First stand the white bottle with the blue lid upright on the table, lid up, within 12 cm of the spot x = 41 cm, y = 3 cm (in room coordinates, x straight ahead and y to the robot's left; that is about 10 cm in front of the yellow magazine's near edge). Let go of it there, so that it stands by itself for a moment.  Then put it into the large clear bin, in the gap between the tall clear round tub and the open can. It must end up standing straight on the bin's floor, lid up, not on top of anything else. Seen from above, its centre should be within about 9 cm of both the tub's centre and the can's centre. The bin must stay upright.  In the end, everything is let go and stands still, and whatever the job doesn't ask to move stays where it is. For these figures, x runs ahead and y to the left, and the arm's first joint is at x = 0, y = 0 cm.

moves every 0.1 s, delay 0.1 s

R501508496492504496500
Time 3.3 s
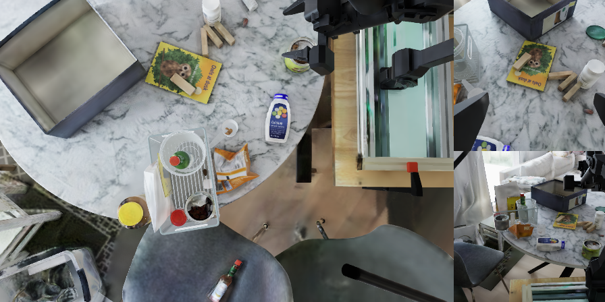C586 R527663324423563504504499600086

R503516491485508492500
R505530485474516485500
R506537481467521481500
R507540479466526477500
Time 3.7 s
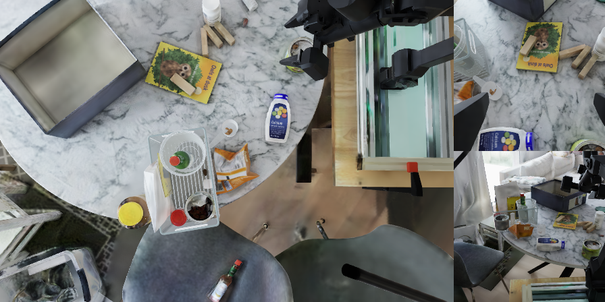C586 R529671321433574498522522595086

R507540479468527476500
R507540479471528475500
R507539480473530474500
R507540480476532472500
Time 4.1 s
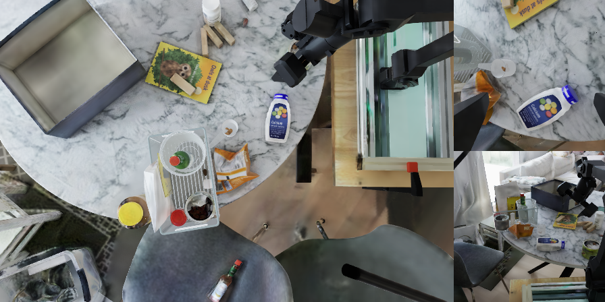C586 R532689311462591482570541558086

R507538480479533472500
R507538480483533471500
R507537480485533471500
R505536481489527476500
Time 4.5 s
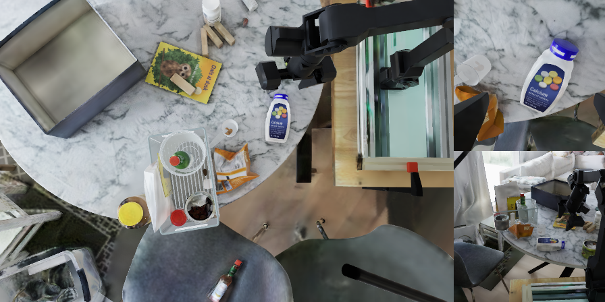C586 R535705304489595471598515509086

R503535483492521481500
R501521490496510490500
R500507497499503497500
hold
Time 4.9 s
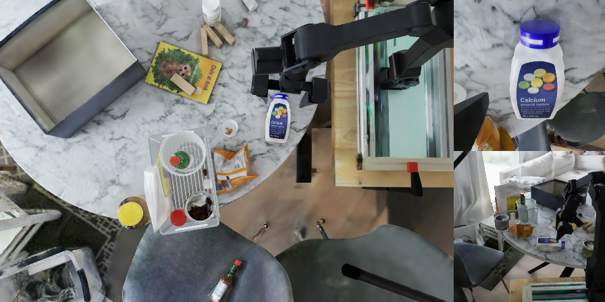C586 R536714299499594466600498491086

hold
hold
R500507497
R499515494499501500500
R499527490
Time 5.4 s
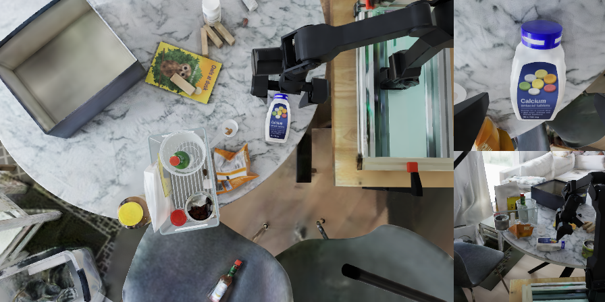C586 R535717298498594466600499491086

R498533487499502500500
R498531488
R498526490
R500515495
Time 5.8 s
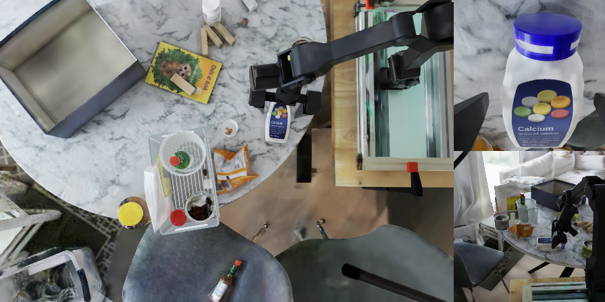C586 R535727294497594465599499489086

R500505499
hold
hold
hold
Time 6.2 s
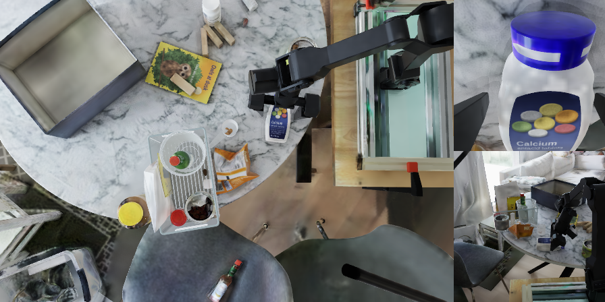C586 R535730294497594465599499489086

hold
R500500500500500500460
R500500500500500500460
R500500499500500500460
R500500500500500500460
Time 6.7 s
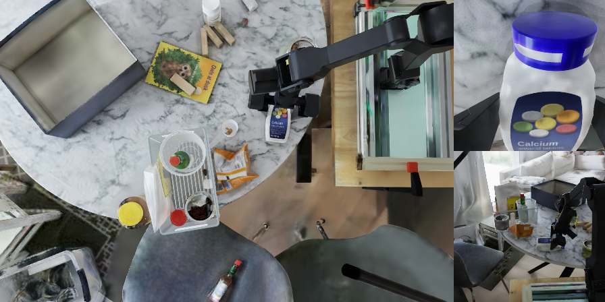C586 R535730294497594465599499489063

R500500500500500500460
R500500500500500500460
R501494500
R500487501
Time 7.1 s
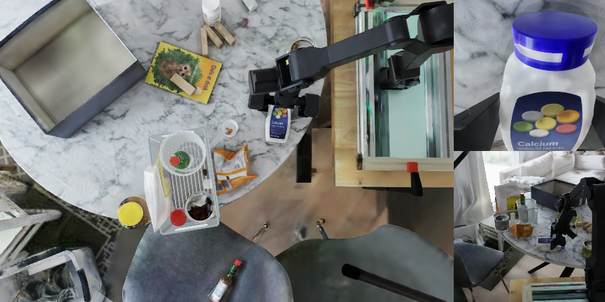C586 R535730294497594465599498489063

R497476502502495505490
R494470504505491509490
R489469507509483518490
R485472509512477525490
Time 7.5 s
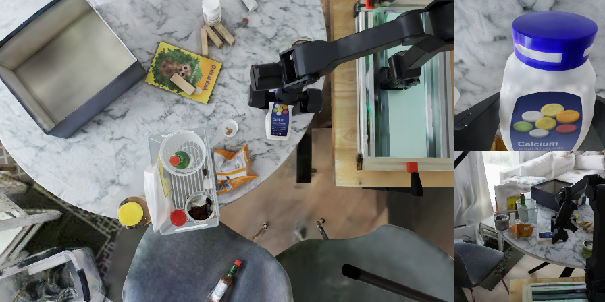C586 R533719295490595470599510500063

R482478511517473529490
R481481511520473529490
R481485511522474529490
R480487510523474529490
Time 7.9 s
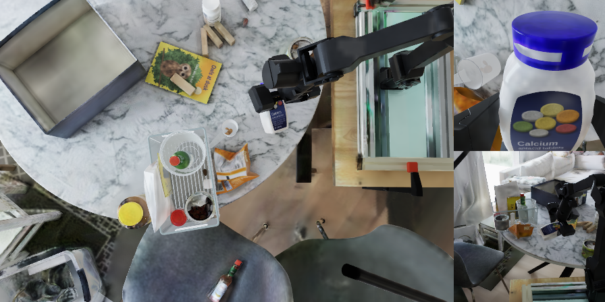C586 R526712299465592483584539538062

R479491509526476528490
R480494509528478527490
R480496509530482526490
R479497509532484526490
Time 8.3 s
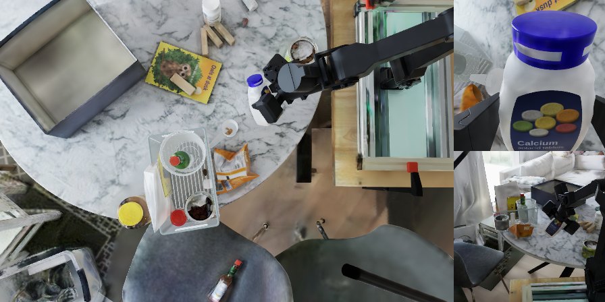C586 R518709302435576496547544576062

R479499509533487524490
R480501509533489523490
R481502509531493520490
R482502509529496518490
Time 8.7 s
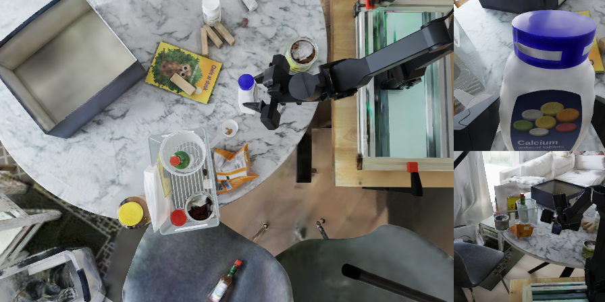C586 R509710306412545512519511598062

R490500506517498511490
R497500502505500504490
R500498499
hold
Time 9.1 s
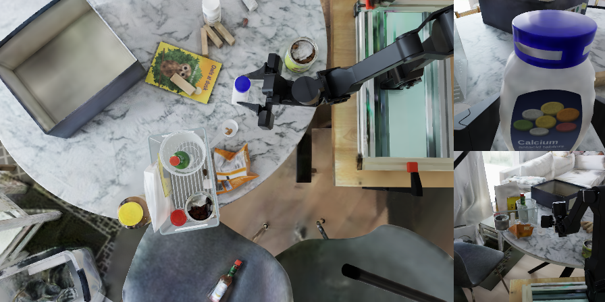C586 R506711307408535517517499599062

hold
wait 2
R500503500
R500508500
R500513500
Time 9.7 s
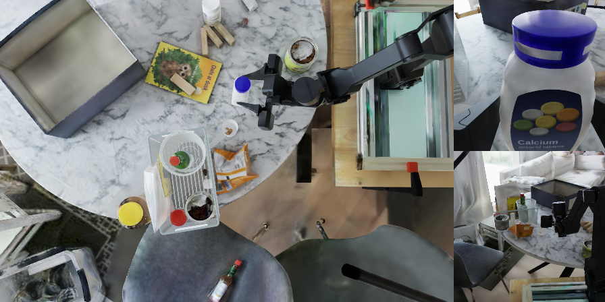C586 R506711307407534516517499599062

R500515500
R500512500
R501510499
R500505499
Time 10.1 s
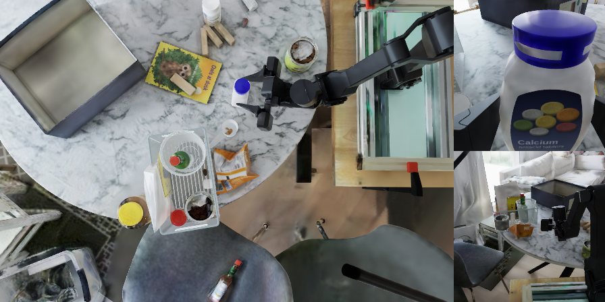C586 R506716308408534517517499598062

hold
hold
hold
R500499500500500500525
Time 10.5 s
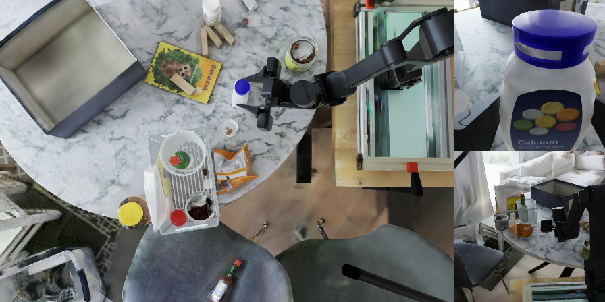C586 R506717307408534517517499598062

R500499500500500499525
R501495500500498499524
R502493500500496498500
R504483501501490495500
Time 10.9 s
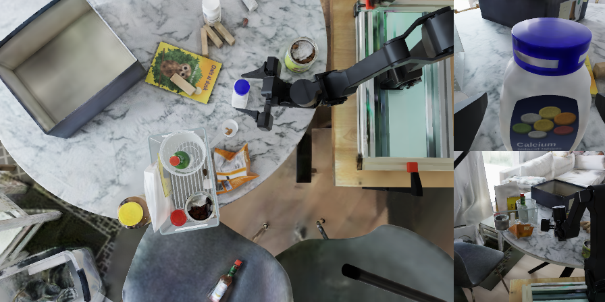C586 R507715307407535515515499599087

R506475502502485492500
R508470503502477489500
R511471504502471487500
R514472505502467485500
